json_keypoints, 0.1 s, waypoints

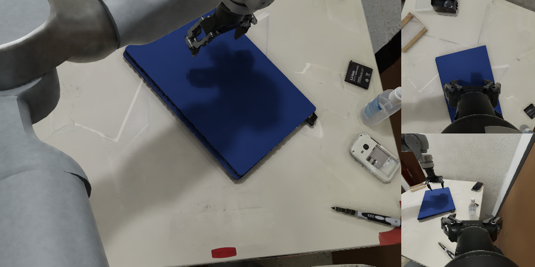R 301 -329 158, 78 25 -58, 29 -96 -2, 102. L 526 20 66, 4 3 -100, 41 -91 -1, 94. Camera 99 195 858, 30 -16 -94, -7 -99 15
{"right": {"points": [207.3, -359.2, 227.7, 283.0, -271.0, 159.8, 318.4, -387.5, 157.1]}, "left": {"points": [521.5, 16.7, 185.9, 550.0, -32.1, 65.7, 503.0, 71.6, 66.4]}}

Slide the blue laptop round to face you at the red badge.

{"left": {"points": [570.5, 31.7, 186.7, 595.1, -18.5, 66.6, 545.7, 82.4, 66.8]}}
